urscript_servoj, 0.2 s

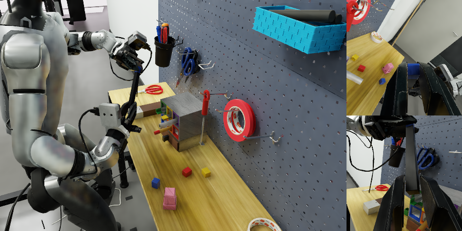R joints -8 -31 42 20 35 -63 33, 203 -38 209, 49 81 34, 83 -55 11, 17. L joints -17 58 -9 -28 -89 35 -21, 238 27 286, 34 -93 -12, -71 -34 61, 12. Camera 162 -711 605, 20 81 -55, 97 -24 0
servoj([-0.1457, -0.5335, 0.7362, 0.3534, 0.6189, -1.1067, 0.5726]) # right
rq_move(202) # right
servoj([-0.2995, 1.0118, -0.1647, -0.4825, -1.5527, 0.6170, -0.3596]) # left
rq_move(218) # left

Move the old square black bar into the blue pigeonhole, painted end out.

servoj([-0.1490, -0.5290, 0.7372, 0.3629, 0.6211, -1.1121, 0.5762]) # right
rq_move(156) # right
servoj([-0.2970, 1.0092, -0.1635, -0.4838, -1.5505, 0.6203, -0.3628]) # left
rq_move(255) # left
